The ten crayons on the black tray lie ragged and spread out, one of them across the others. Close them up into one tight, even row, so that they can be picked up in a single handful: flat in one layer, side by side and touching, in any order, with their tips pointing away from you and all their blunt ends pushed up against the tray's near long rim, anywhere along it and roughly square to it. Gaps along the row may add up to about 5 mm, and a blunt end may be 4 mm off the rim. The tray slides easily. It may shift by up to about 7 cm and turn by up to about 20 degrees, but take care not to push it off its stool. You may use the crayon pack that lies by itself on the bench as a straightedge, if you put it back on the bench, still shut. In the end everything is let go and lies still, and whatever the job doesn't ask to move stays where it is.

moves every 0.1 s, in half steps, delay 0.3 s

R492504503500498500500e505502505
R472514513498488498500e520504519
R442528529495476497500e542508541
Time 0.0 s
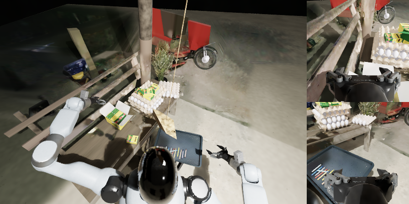C547 R619743351469560574593503536102e614702209 L396709444531560574592500462102e377659298

R416538539493466493500e560512563
R395546539490458490500e571512581
R378552536489448486500e577506600
R373558529487442482500e580498620
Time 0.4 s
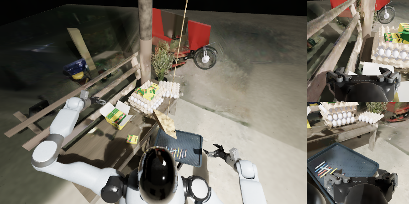C547 R612748355463563568589502546102e619702215 L396709444531560574592500462102e377659298

R377560518486440476500e574488633
R389560505487438470500e566476641
R406560494488438466500e552464645
R430558486489440461500e538452646
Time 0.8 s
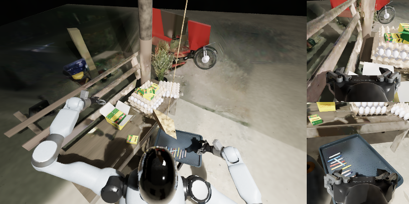C547 R589760361451574546566498575102e634702235 L396709444531560574592500462102e377659298

R456552483491442459500e524442638
R479546483490448457500e511438630
R497540484492454457500e498438616
R512528488495460460500e491436597
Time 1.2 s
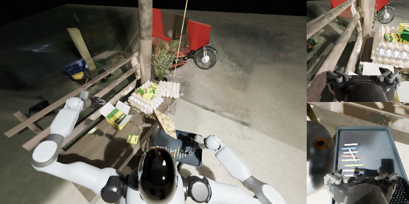C547 R572772360459589519527492596102e644695264 L396709444531560574592500462102e377659298

R524514496496470466500e487440575
R522508500498478476500e487456553
R514504500500486486500e491474530
R506500499499496494500e496488513
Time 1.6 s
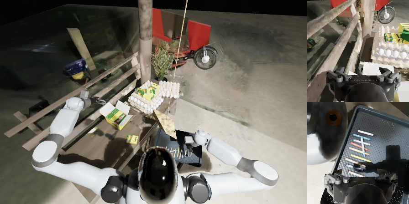C547 R573780357483598505495494600102e644683285 L396709444531560574592500462102e377659298

hold
hold
hold
hold
